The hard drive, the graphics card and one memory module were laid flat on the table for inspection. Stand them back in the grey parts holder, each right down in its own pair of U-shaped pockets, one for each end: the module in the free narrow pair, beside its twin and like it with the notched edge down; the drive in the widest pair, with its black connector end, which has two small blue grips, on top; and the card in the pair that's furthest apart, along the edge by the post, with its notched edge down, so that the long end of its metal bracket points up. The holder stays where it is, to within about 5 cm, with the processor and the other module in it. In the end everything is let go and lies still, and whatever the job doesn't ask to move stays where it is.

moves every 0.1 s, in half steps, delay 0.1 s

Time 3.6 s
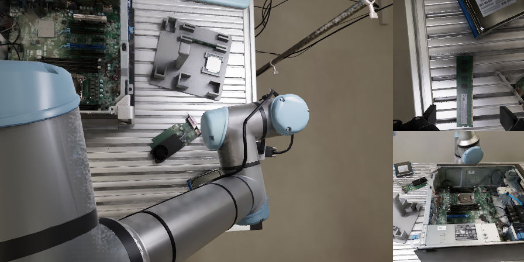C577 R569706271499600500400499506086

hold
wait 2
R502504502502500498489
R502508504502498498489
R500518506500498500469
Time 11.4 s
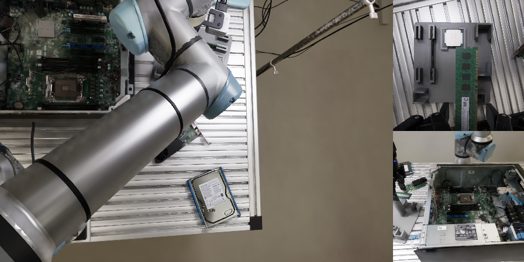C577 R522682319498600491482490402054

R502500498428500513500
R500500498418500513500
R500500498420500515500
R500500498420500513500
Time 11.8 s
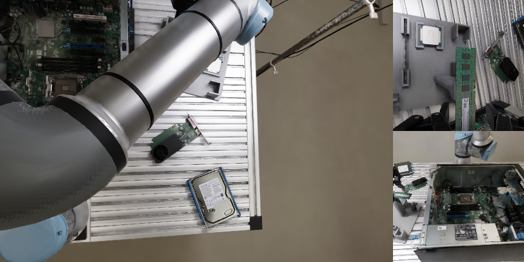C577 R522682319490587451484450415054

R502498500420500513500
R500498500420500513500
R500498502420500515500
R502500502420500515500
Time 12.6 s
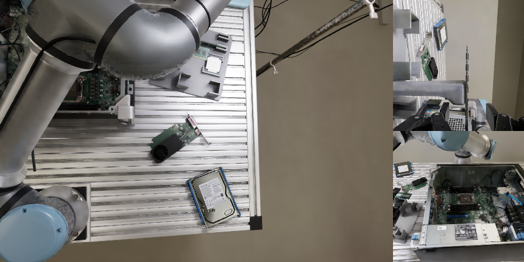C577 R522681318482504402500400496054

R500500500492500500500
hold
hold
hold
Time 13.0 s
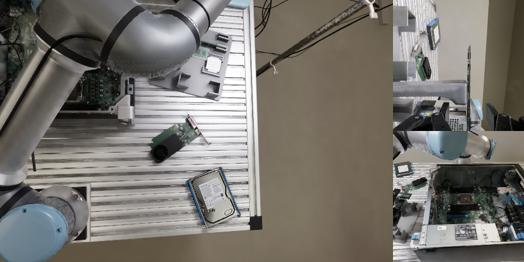C577 R522681318482500402500400500054

hold
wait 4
R500500502500500500488
R500498502500500500488
R500498502500500500476
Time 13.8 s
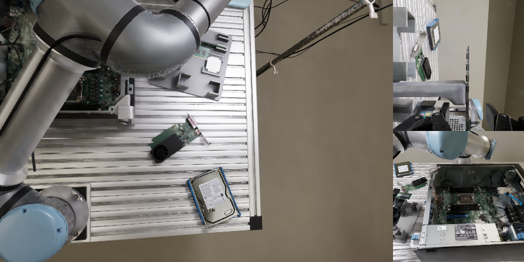C577 R522681318482500402500400500048

R500498502498500502487
R500500502500500500460
R500502502500500500470
R498504500500500500471
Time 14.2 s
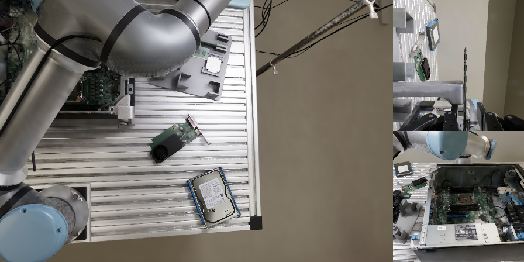C577 R522680319482500402500400500021

R498500500500500500486
hold
hold
hold
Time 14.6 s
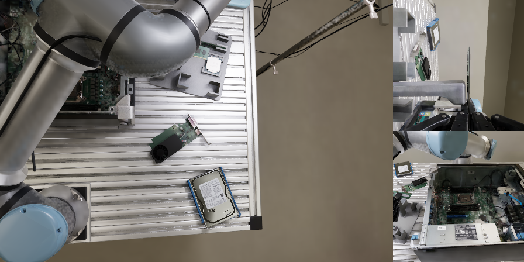C577 R522681319482500402500400500004

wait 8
R502482504
R504466508504500500496
R518478524532500495496
R531504535558500489496
R539526541576500487496
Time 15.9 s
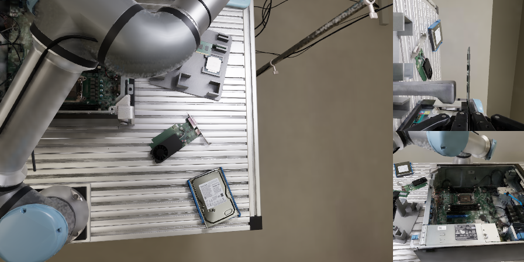C577 R524677321482512402498401488004

R539532539574500487496
R539536539576500487496
R539536541576500485496
R539534541576500487496
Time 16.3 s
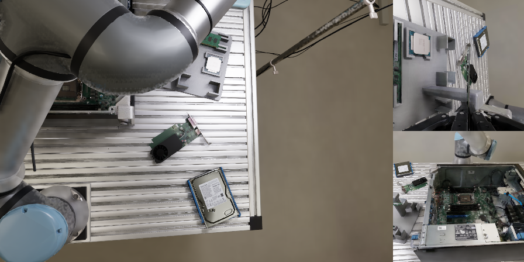C577 R532685330486563424488422438004

R539534543574500487496
R541534543574500487496
R541532543574500485496
R539536541574500487496
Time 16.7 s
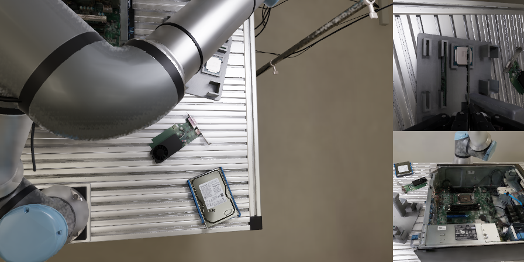C577 R539691339493592462483461409004

R539538543574500487496
R529550532554500491496
R520560520536500493496
R508560506514500498496
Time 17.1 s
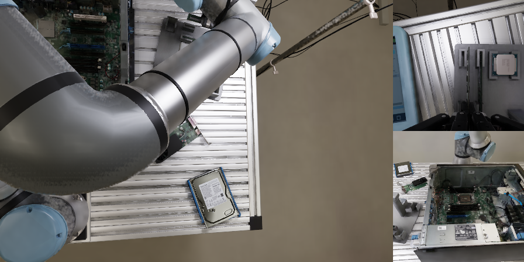C577 R544698345500600496482496402004

R504554500
R500530498
R500516498
R502504500
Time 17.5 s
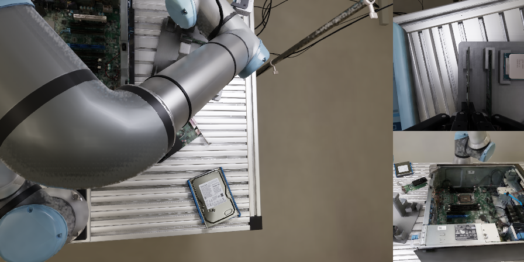C577 R545705345500600501482501402004

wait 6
R500502498
R498504498
R498506500
R498506500
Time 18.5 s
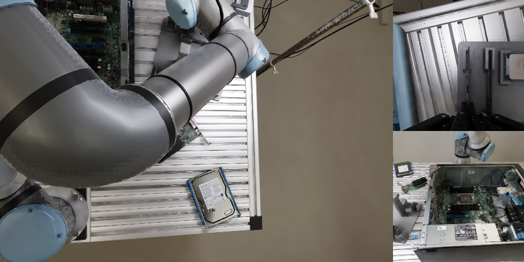C577 R545706345500600500482500402004

R498506500
R498504500
R498506500
R498506500
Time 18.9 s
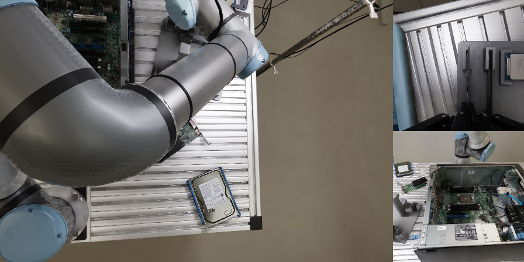C577 R545707345500600500482500402004

R498504500
hold
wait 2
R500510502
R500520502
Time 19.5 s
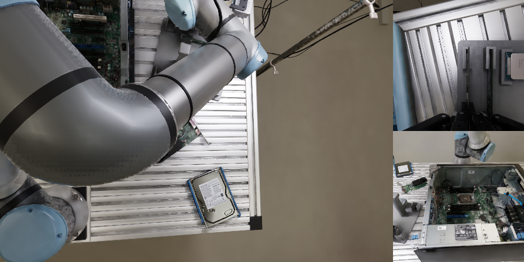C577 R544708345500600500482500402004

R500524500
R500520498
R500512500
R500510500
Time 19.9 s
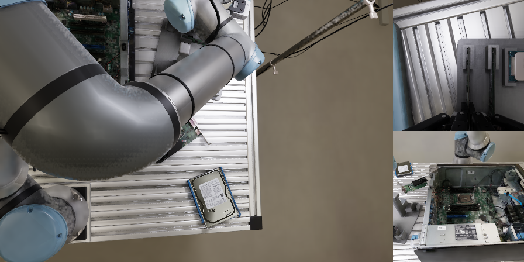C577 R544711345500600500482500402004

R500504500
hold
hold
hold
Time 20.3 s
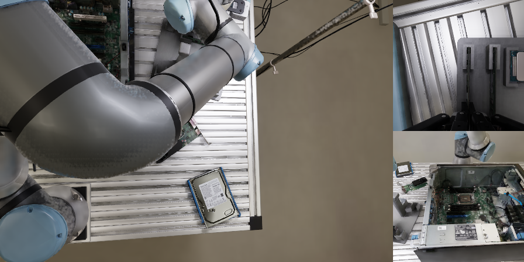C577 R544712345500600500482500402004

R500500500498500500516
R500500500498500500516
R500500500498500500516
R500500500500500500506
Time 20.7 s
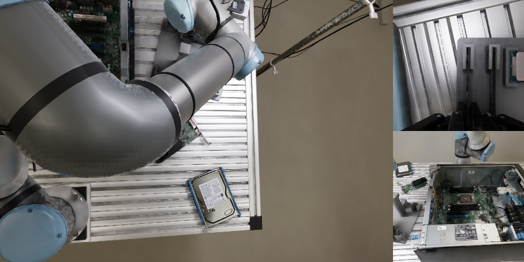C577 R544712345500600499482499402017

hold
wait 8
R500472500
R500444500
R502428502
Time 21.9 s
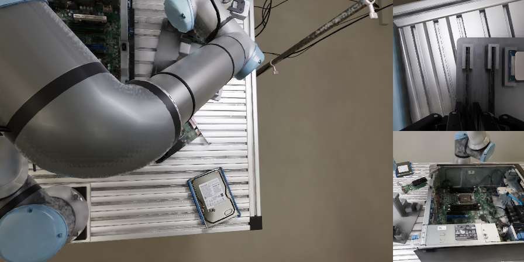C577 R544710345500600499482499402020

R502434502
R502460502
R500480500
hold
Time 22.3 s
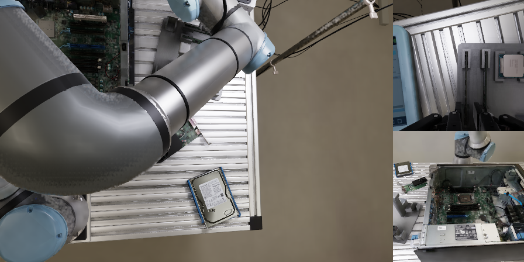C577 R544700345500600499482499402020

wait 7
R514492470510474506506
R527484440520446512506
R541474409532422513514
R542472403538414511508
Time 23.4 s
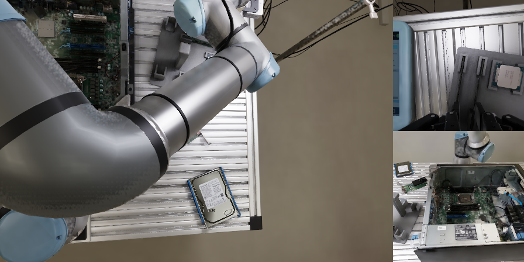C577 R547698338495600507503507400026

R538476395544412507510
R532480395546412503500
R524486396550416497500
R520488396552416495500
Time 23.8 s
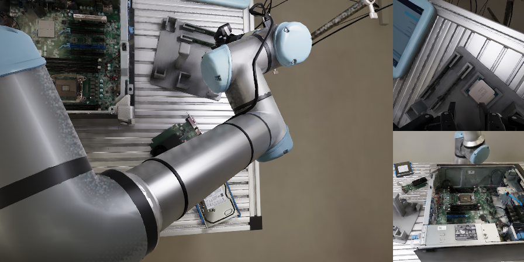C577 R554694319481594528554534423036

R512494394556420489500
R508498394558420487500
R498506392562426481500
R494510392564428479500
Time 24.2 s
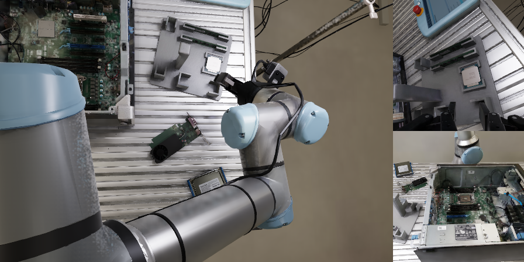C577 R556693300468582546584547475036

R486520390568432473500
R482524394568436473500
R485520430546460481500
R481522430546464479500
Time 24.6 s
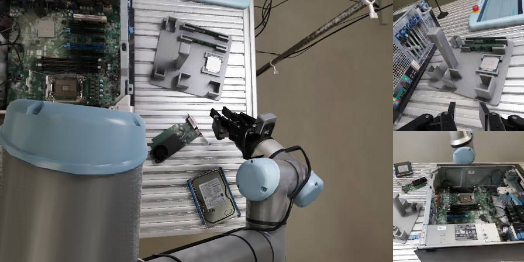C577 R553696278456564562590529534036

R477526420554460473500
R477530414558460473500
R483522440542472481500
R494510472520488492500
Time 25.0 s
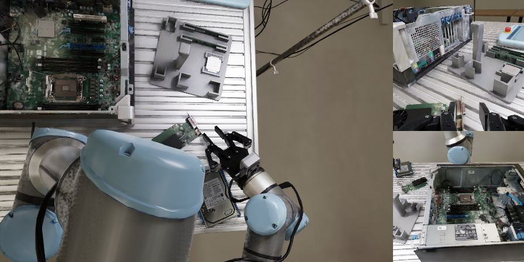C577 R550700267451553569583505556036

R498504488508496496500
hold
hold
hold
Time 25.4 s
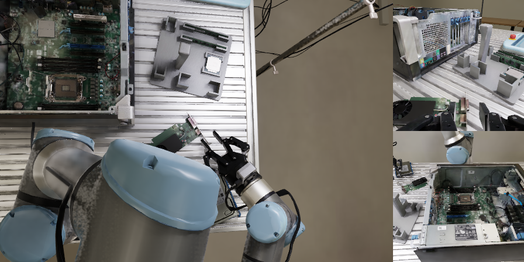C577 R549701264450550571581499559036

hold
R496526508
R494550516500502500500
R492568516
R496566508
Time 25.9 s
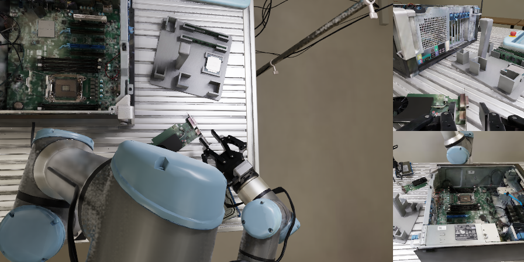C577 R549708266451550571582499558036

R498548502
R498528502
R498508502
R498504502
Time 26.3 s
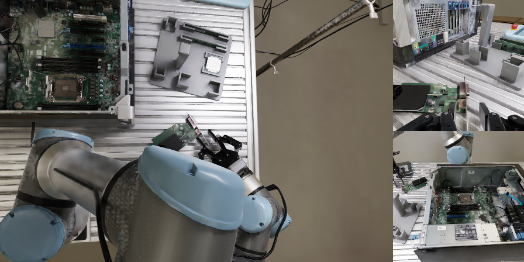C577 R549714266450550571582499558036

hold
hold
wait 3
R500500500500500500464
R500500500500500500464
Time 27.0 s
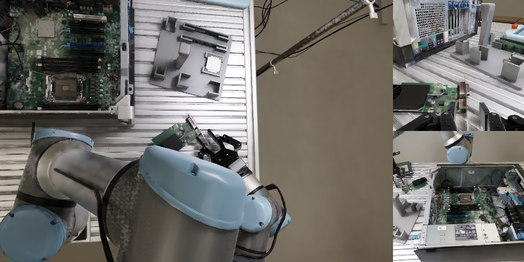C577 R548714267450550571582499558035

R500500500500500500465
R500500500500500500480
R500500500500500500495
hold
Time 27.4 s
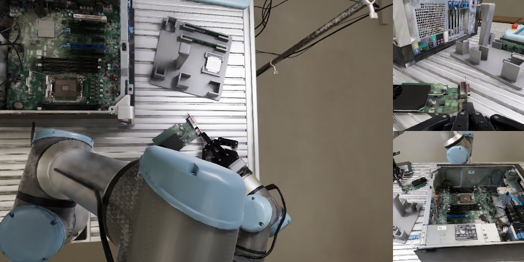C577 R548714267450550571582499558002

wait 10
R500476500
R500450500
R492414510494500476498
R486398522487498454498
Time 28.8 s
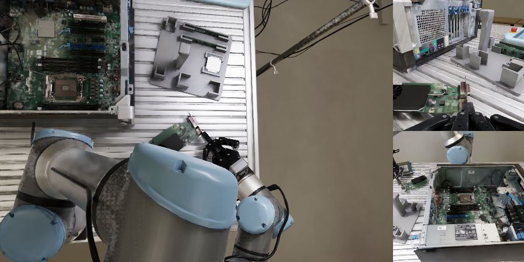C577 R548709267451551571582498558002

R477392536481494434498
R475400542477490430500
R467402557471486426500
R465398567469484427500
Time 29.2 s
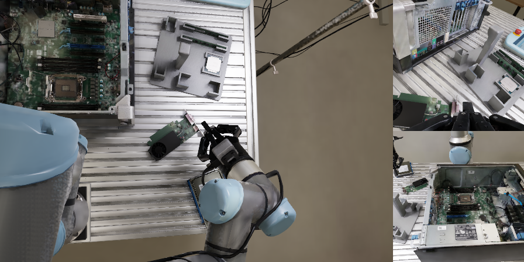C577 R543688275477577559571472564000

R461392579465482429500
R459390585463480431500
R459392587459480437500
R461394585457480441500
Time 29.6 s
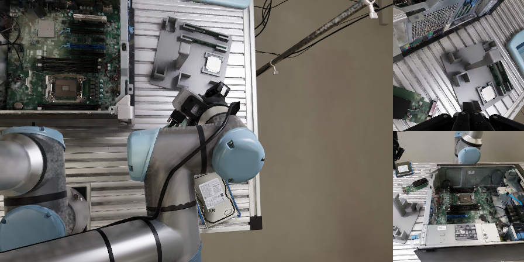C577 R537671288505591541550463578000

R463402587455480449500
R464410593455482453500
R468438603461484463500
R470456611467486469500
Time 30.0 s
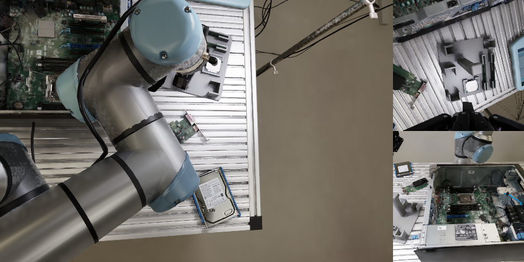C577 R530654304532593516529474592000

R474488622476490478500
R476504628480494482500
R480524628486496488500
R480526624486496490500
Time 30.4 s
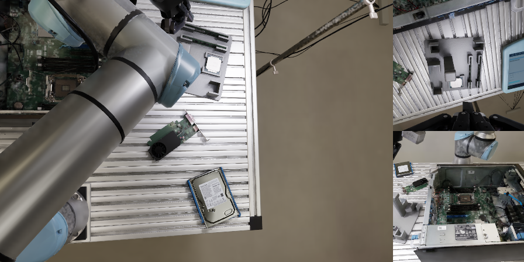C577 R525652327544590504520486597000

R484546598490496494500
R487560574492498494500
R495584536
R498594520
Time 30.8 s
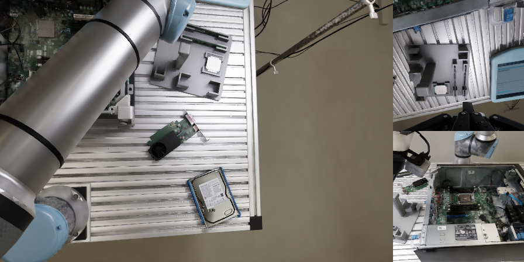C577 R522661344548588499518491598000

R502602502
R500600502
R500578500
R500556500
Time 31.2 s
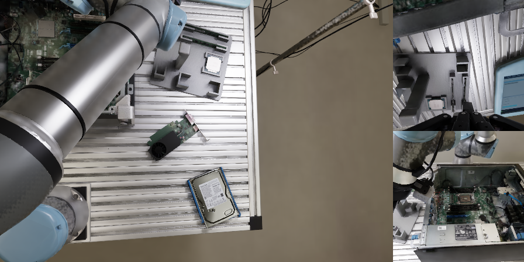C577 R522679345548587499518491598000

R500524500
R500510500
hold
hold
